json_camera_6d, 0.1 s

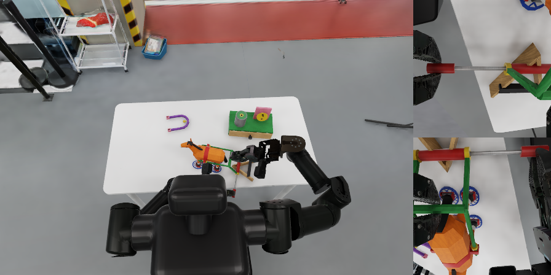R 130 108 1260, -69 21 69, -69 -46 -55, 14. L 133 296 1249, 73 26 63, 68 -21 -70, 16. Camera 1280, 0 -47 -88
{"right": {"position": [0.130, 0.108, 1.260], "rotation": [-0.205, 0.861, -0.466, -0.690, -0.464, -0.555], "gripper": 0.014}, "left": {"position": [0.133, 0.296, 1.249], "rotation": [0.050, -0.941, 0.334, 0.683, -0.211, -0.699], "gripper": 0.016}}

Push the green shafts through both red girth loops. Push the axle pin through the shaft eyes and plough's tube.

{"right": {"position": [0.130, 0.108, 1.260], "rotation": [-0.205, 0.861, -0.466, -0.691, -0.464, -0.554], "gripper": 0.000}, "left": {"position": [0.137, 0.279, 1.257], "rotation": [0.047, -0.941, 0.334, 0.681, -0.214, -0.700], "gripper": 0.000}}
